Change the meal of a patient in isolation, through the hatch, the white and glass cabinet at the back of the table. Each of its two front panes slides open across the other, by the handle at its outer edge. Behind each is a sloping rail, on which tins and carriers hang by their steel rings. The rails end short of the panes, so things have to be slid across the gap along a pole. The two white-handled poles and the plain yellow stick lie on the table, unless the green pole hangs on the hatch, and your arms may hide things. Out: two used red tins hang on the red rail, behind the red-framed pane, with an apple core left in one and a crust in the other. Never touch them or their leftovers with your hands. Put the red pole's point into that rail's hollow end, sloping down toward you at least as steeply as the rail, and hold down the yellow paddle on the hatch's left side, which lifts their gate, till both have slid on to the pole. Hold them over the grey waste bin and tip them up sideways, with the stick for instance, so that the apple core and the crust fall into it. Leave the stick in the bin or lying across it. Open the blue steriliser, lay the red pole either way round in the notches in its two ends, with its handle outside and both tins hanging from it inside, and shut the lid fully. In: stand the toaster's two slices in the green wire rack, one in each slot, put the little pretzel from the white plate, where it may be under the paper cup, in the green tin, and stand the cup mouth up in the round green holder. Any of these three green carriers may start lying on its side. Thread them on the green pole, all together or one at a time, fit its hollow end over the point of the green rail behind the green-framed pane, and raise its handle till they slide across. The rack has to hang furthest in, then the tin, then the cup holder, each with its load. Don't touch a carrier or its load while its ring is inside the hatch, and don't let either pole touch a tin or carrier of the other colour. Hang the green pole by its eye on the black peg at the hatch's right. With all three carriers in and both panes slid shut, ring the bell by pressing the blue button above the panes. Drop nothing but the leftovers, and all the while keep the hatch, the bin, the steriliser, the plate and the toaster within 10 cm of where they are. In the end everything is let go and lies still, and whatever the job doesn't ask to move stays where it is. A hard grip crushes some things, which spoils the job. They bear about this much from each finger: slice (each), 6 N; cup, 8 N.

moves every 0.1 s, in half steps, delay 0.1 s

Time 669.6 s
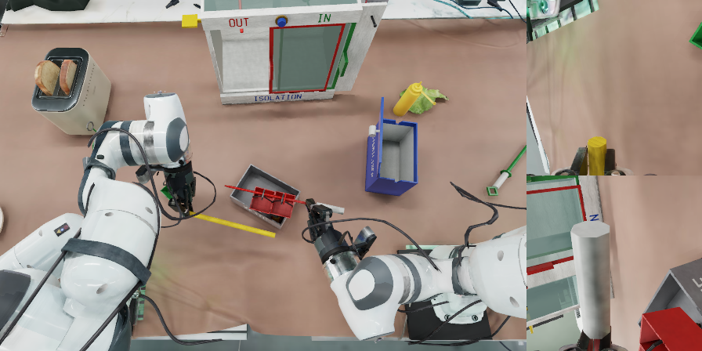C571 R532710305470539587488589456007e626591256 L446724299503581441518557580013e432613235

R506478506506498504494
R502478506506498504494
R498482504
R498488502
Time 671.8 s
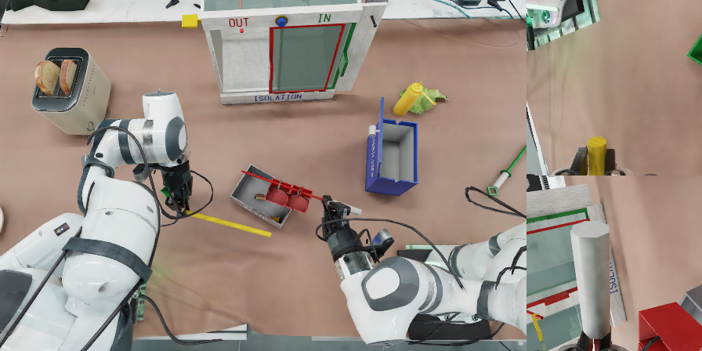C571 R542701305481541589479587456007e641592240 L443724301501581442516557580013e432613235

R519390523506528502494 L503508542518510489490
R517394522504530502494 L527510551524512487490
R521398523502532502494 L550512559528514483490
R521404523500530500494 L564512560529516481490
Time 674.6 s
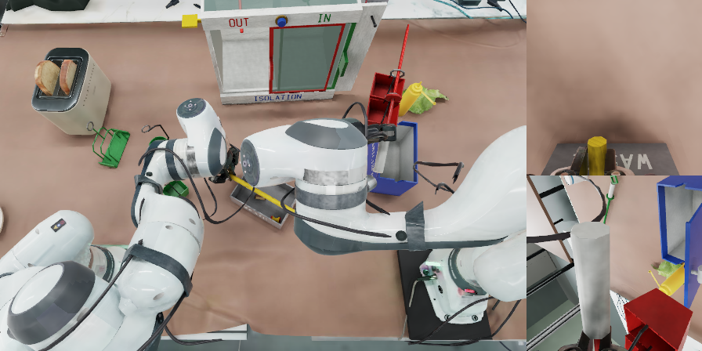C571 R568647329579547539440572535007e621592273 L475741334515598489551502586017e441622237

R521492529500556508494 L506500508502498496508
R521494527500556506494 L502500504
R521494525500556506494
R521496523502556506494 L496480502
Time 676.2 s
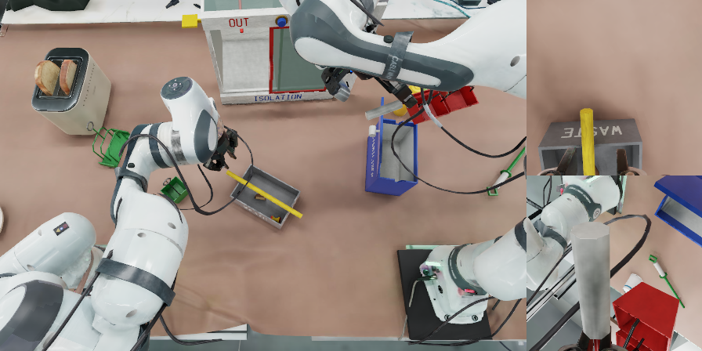C571 R581646343576555467494557582007e615604302 L476722339519598494551495586030e437619232

R525508529500556496494 L487492482492498504500
R525508529500554496494 L492492486494498502500
R525510529500554496494 L496496490
R525512527500554494494 L498498492
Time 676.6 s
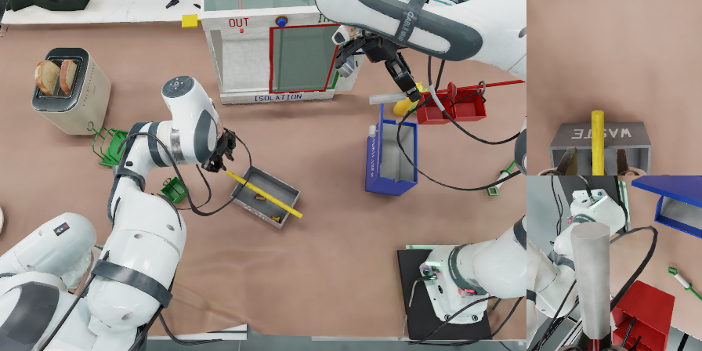C571 R585648348565557450518553583007e618606307 L474722338516598492550499587030e436619232

R525516527500554494494 L500502494
R523520529502552494494
R523526531502552494494
R521528533502552494494
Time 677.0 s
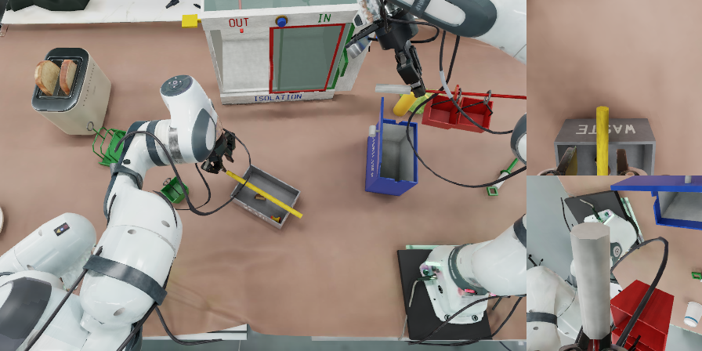C571 R590650352549557434544549575007e622608312 L474721336517598490550500587030e435617233

R521532533502552494494 L498502504
R523536531500554494494 L498500504
R523538529500554494494 L498500506
R525542527498554492494 L498500506
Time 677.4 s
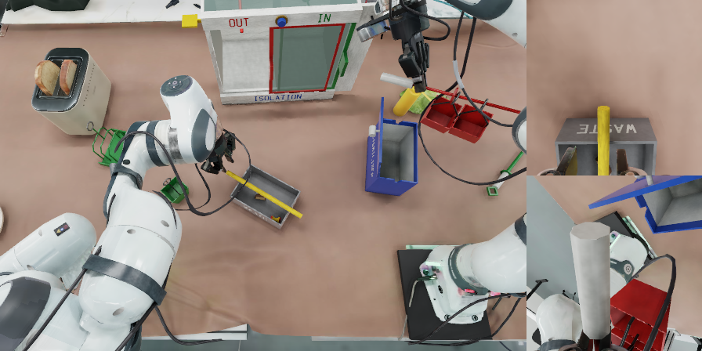C571 R593654357532559426564545563007e626608314 L474721336517598490550500587030e435617233

R527544525498552492494 L498500504
R527544523498552492494
R525550521498552492494
R526552517498552492494
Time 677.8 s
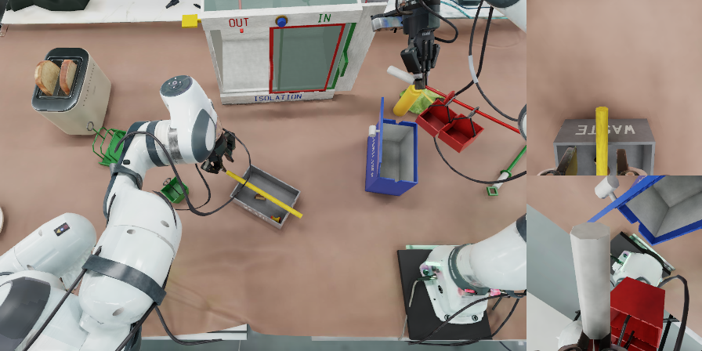C571 R596660362514559421580541544007e631609316 L474721336517598490550500587030e435617233

R528558515496554492494
R530562513496554492494
R530568511496554492494
R530572509496554492494
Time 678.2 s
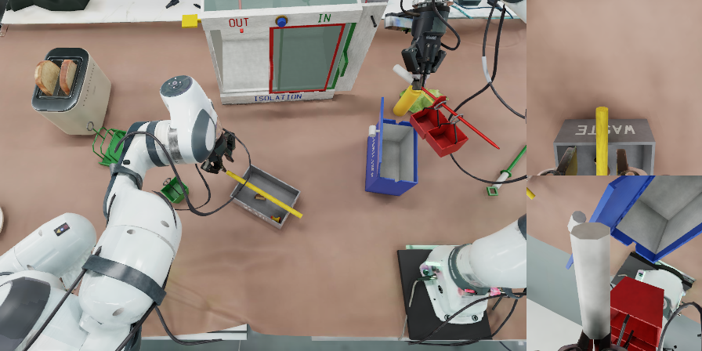C571 R599669367498559420590537525007e636609317 L474721336517598490550500587030e435617233

R528576505494552492494
R524574503494550492494
R518556496494538494494
R514548494498534496494
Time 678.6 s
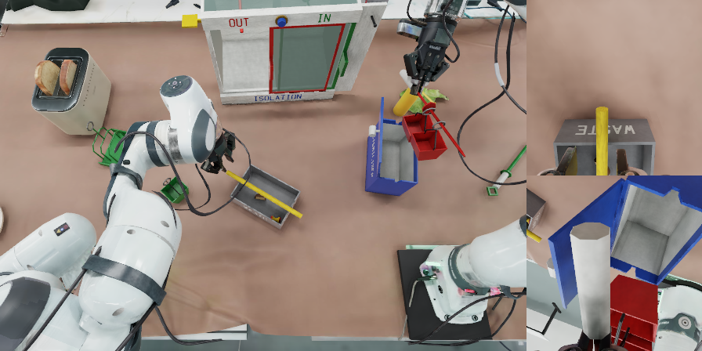C571 R604683372478559423595532498007e640608317 L474721336517598490550500587030e435617233

R510538494500528496494
R508532494502526498494
R508524492502524498494
R508518490500520500494
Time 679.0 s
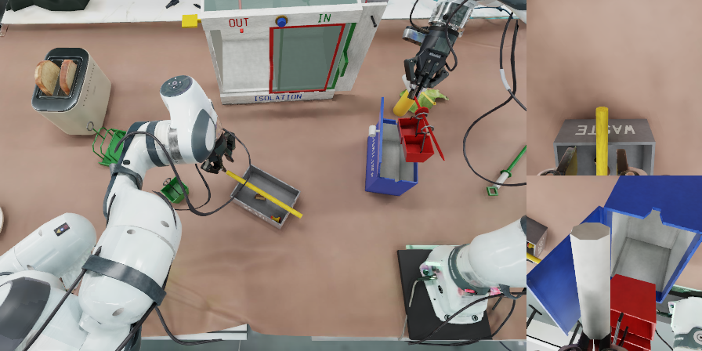C571 R606690374470561427595529486007e642607316 L474721336517598490550500587030e435617233

R506508488500516500494
R504506490506514500494
R504506492514512498494
R504508494520512499494
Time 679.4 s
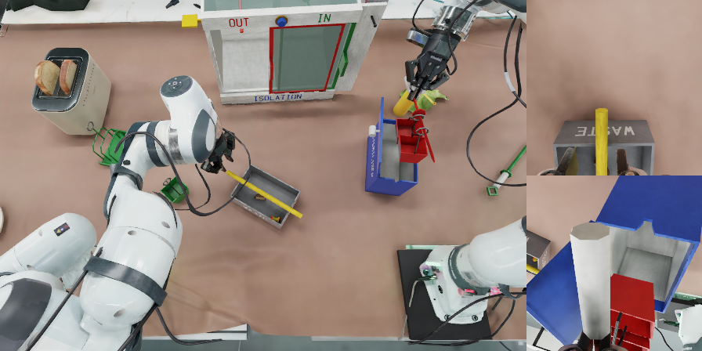C571 R607693375466563430594529481007e643606314 L474721337517598491550500587030e435617232

R504504490520512499494
R506500488530508499494
R506496488538506497494
R506494484530502499494
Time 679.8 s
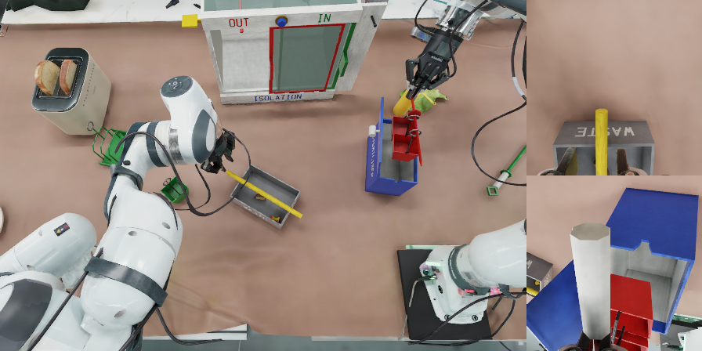C571 R607695377465571439594529479007e643602310 L473722337517598491550500587030e435617232

R507492476520500501494
R507496474510496502494
R507504480504496502494
R504508484
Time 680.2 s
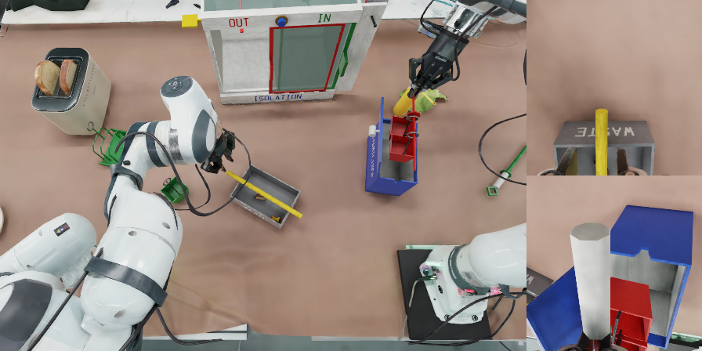C571 R607693377465579449594529480007e642597300 L473722337517598491550500587030e435617232

R504508486
R504504490
R504498492
R504494496
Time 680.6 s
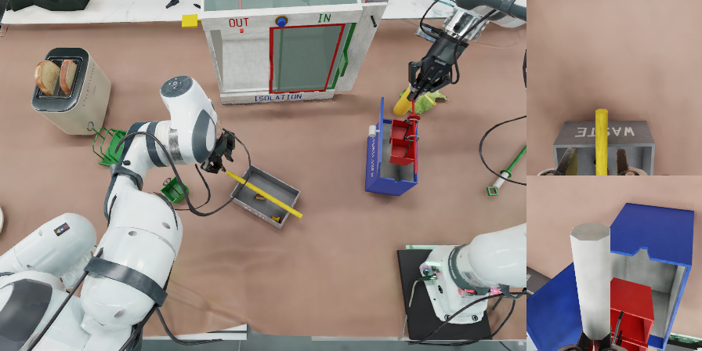C571 R607695375465578449594530482007e642597300 L473722337517598491550500587030e435617232

R504494498
R502494498
R502498500
hold
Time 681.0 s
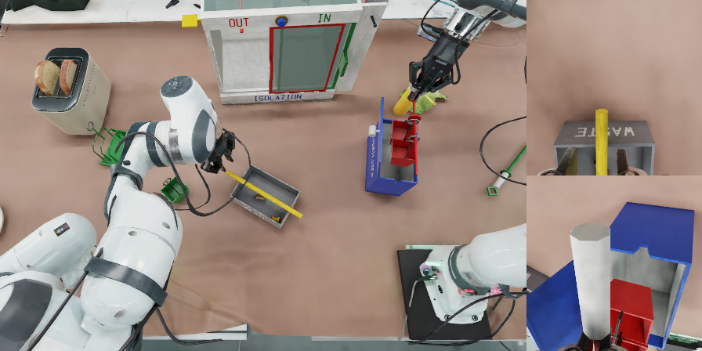C571 R607694375465579449594531482007e642596299 L473722337517598491550500587030e435617232

hold
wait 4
R502516502 L517492526508508506500
R506530502 L533482551516516510500
R506536502 L536478559520518515500
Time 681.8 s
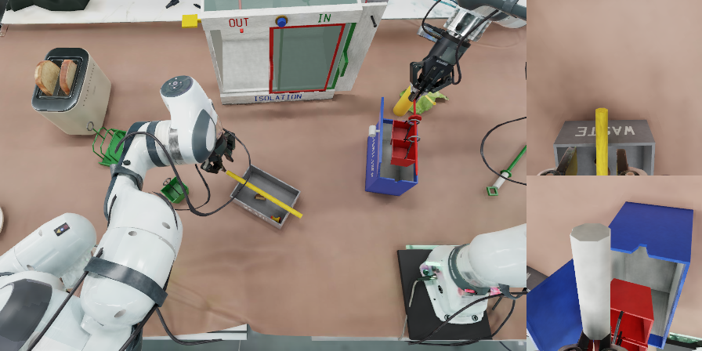C571 R608694375465579449594531482007e642596299 L474721337516598491551499586030e435618232

R506548504 L544476577525522519500
R504556506 L546480589527524523500
R502554510 L540486583525522523500
R502558512 L542484589527522523500
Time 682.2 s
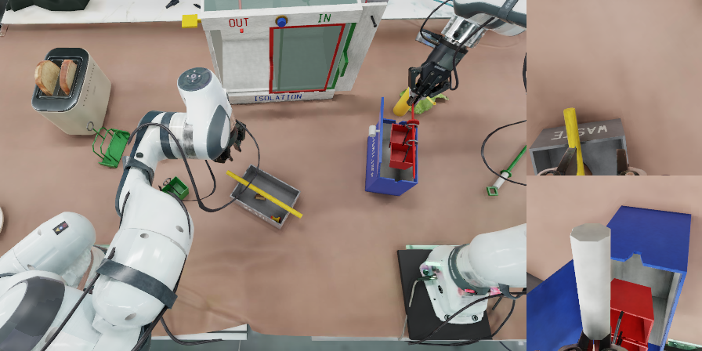C571 R608700374464579450593531482007e643597300 L480716345510599500560494579030e438620234

R502560514500498500494 L543482593529524525500
R502552514 L540484585527520523500
R502552514 L544480589527522523500
R502552516 L547478593529524523500
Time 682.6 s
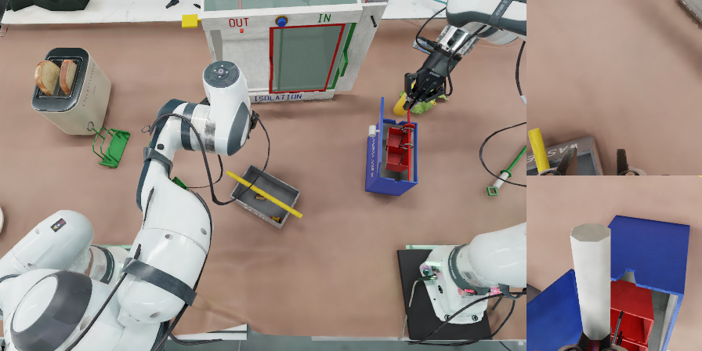C571 R609706375464579450593531482007e643598302 L485714353503600509569491572030e443624236

R500546516500498498494 L542480587527522521500
R502548518 L546478589527522521500
R502552518502498498494 L547478593529524523500
R502548516 L544480587527522519500
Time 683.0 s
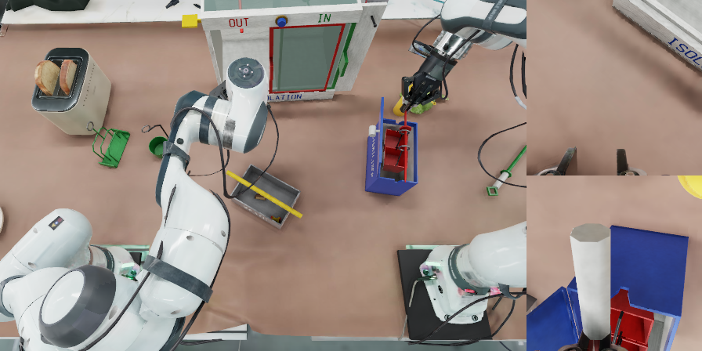C571 R609712377464579451593531482007e643600305 L491710364495597522578490562030e448630239

R500546514 L550478591527522521470
R500546512 L551474595529524521470
R500540510 L548476587527520519471
R500538510 L550474591527522519487
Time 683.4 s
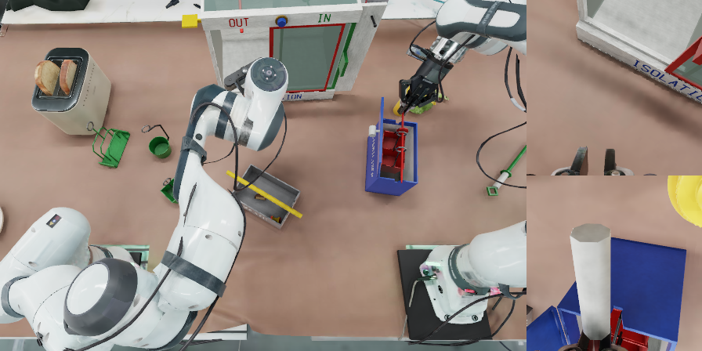C571 R609718378464580452593532482007e643601308 L497706374490593535585490551006e452635243

R498536508 L551472595529524521500
R498532508500496498494 L548474587527522519500
R498532506 L551472591527522519500
R498534504 L555470596529524519500
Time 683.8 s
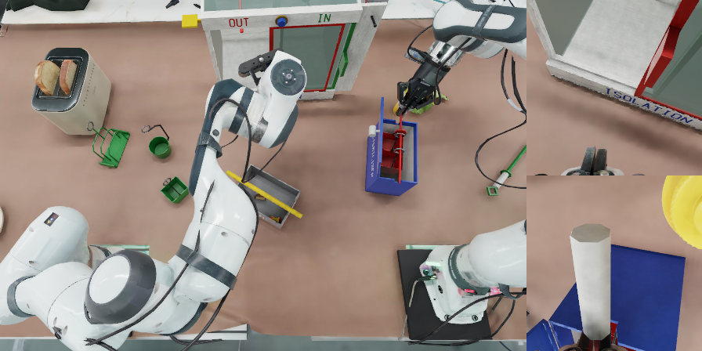C571 R609721379464580452593532482007e643602309 L503703384487588546591492540000e455641247

R498532504 L552472587528522517500
R498534504502496498494 L551476593528522517500
R496536504 L551476597529524519500
R496532504 L548480591526522517500
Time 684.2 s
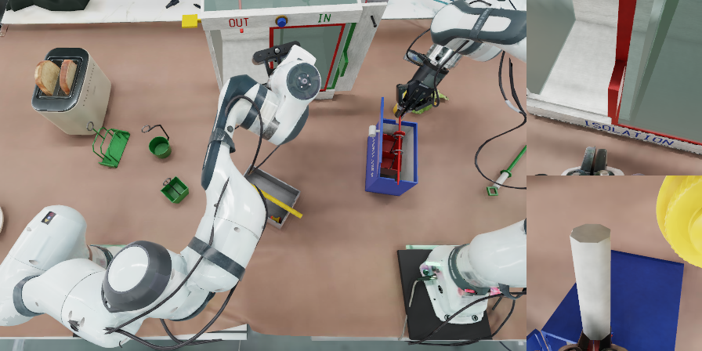C571 R610724379464580453593532483007e643603310 L509699394486580558596497528000e458646252

R496526502 L532502589520516511500
R494520504 L518524587514510506500
R494516504 L498530578510506502500
R494514504 L486530568508504500500
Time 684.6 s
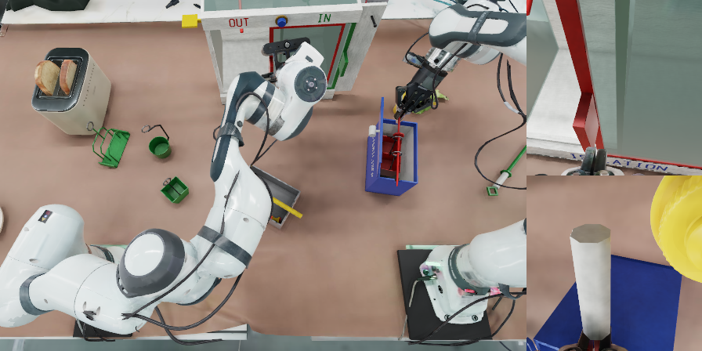C571 R610726379464581453593532483007e643603311 L512701403485575565598501521000e460651258

R494514504 L479516547506502498500
R494514504 L475502529506502496500
R496512504 L451494519504502494500
R498510504 L428492512504502494500
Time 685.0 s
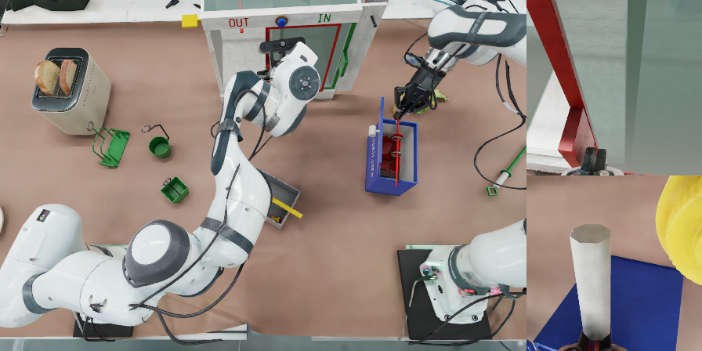C571 R609727378464581453593532483007e643604311 L508705409484573566598503520000e461653261

R502504506 L408494503502500492500
R504502508 L396492493500500492500
R502500506 L418492488500500490500
R502498504 L418490486498500490500
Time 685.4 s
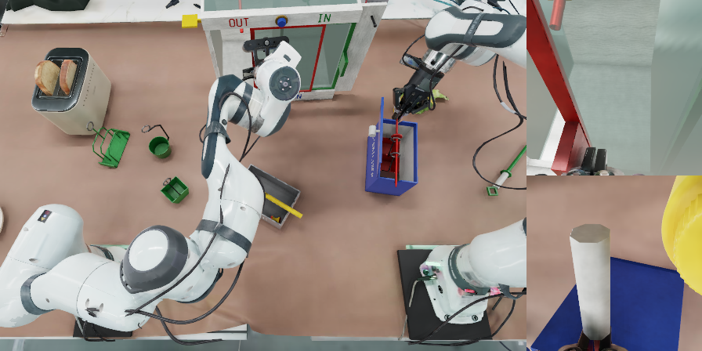C571 R609728379464581453593532484007e643604312 L496705411483572568598504520000e460652258

L416492484498500490500
L432492486498500490500
L424494486498500490500
L420494486498500490500
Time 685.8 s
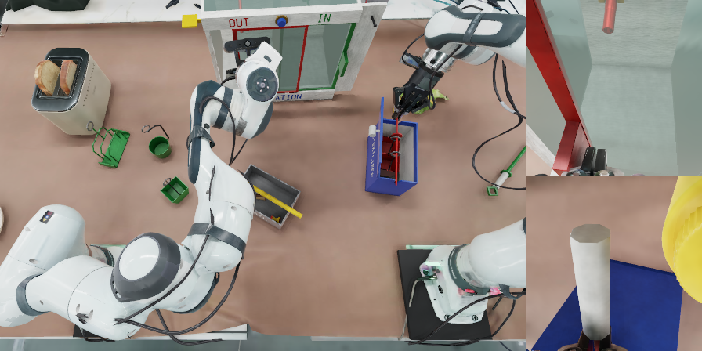C571 R609728379465581453594532485007e642605313 L484705410483572568598504520000e459648254

L434494488498500490500
L428494486498500490500
L426494486498502490500
L434496486500502490500
